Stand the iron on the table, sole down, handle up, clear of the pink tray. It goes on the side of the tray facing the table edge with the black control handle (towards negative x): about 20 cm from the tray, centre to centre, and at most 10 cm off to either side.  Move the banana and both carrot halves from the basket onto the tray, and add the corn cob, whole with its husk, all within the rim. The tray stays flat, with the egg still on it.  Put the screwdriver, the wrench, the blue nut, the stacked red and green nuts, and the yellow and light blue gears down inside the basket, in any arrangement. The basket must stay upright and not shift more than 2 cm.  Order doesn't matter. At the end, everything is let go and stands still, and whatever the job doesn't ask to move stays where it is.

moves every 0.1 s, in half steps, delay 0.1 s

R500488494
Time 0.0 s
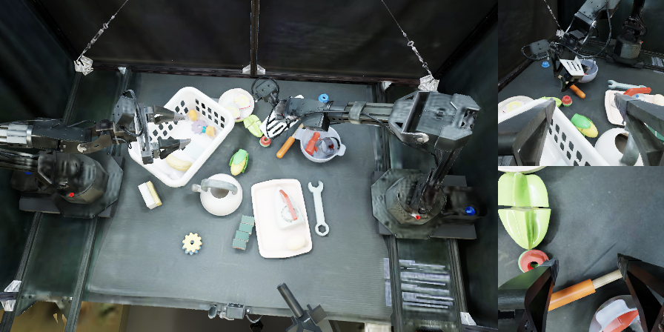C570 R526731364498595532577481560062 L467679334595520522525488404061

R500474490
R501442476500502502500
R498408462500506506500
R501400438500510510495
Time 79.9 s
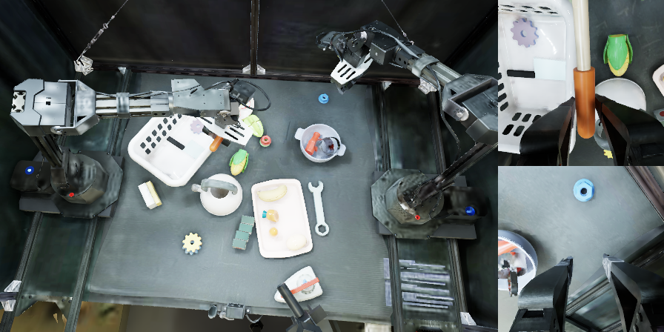C570 R574712384503600501571497570031 L481702337489599511586515451017

L424496498502494508490
L442496497502494506490
L436504499502494508490
L426506502504492508490
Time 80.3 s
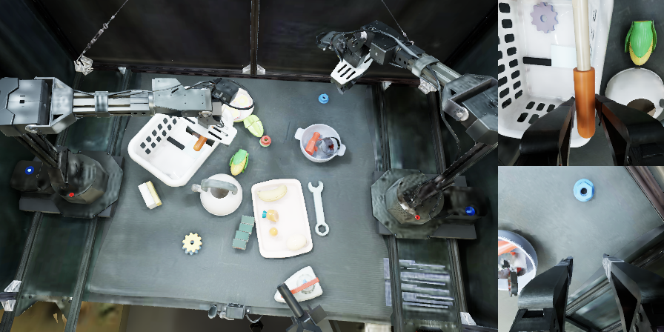C570 R574712384503600501571497570031 L471700337486598511586518453016

L442506503504494506490
L440514507504492506490
L430524507502492508490
L422536508504490510490
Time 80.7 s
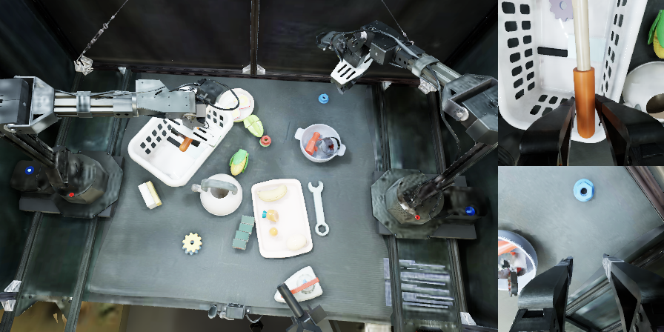C570 R574712384503600501571497570031 L459701337483598513587521456016

L422546510504490510490
L430562509504494510490
L438570511502496508490
L446578511502496506490
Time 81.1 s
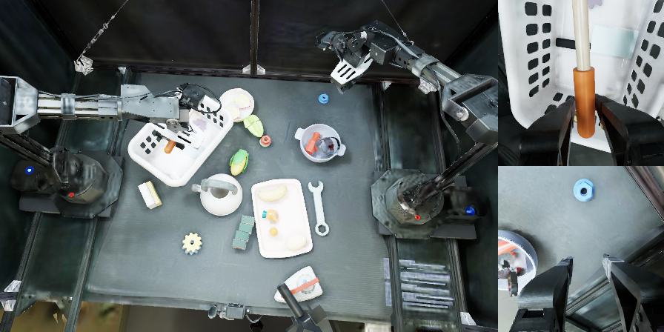C570 R574712384503600501571497570031 L448710338479597514588525459016

L448580510
L460562508
L472558505
L476556505
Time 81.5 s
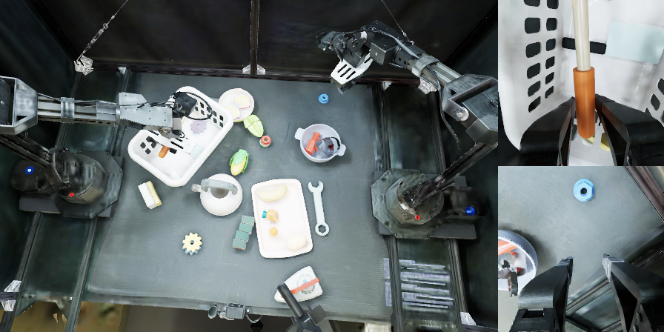C570 R574712384503600501571497570031 L443719339480597514588525460016

L476558505
L478546503500498506490
L480542501498498508490
L482540501498498508490
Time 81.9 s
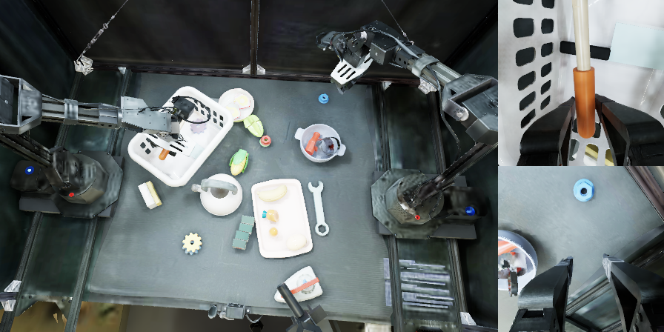C570 R574712384503600501571497570031 L442725340481597515589523460016

L482540501498498508490
L482534501500498508490
L482532501500498508490
L482532499500498508490
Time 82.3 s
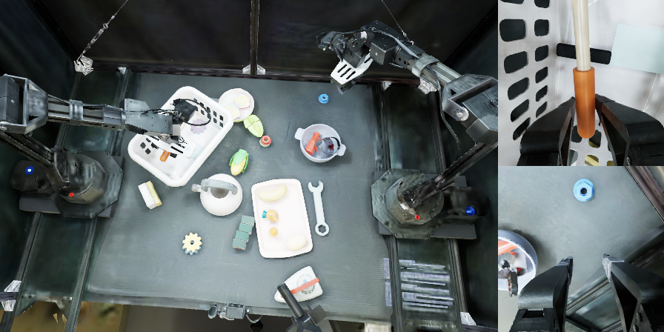C570 R574712384504600501571497570031 L441729341481597515588523460016

L480534499500496508490
L482532499498496508490
L484526499498498508490
L482520501498498508490
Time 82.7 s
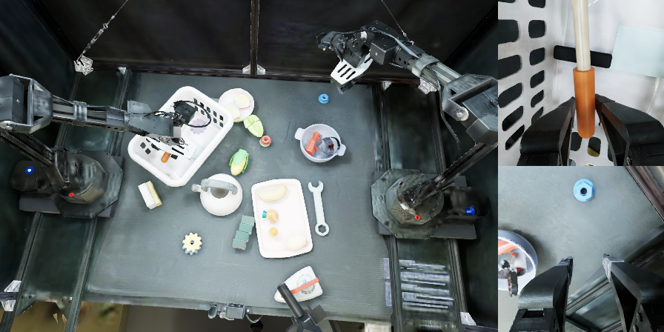C570 R574712384504600501571497570031 L441732341481597515589523460016

L484516497498498508490
L482516499500498508490
L482516497500500508490
L482516497498498508516
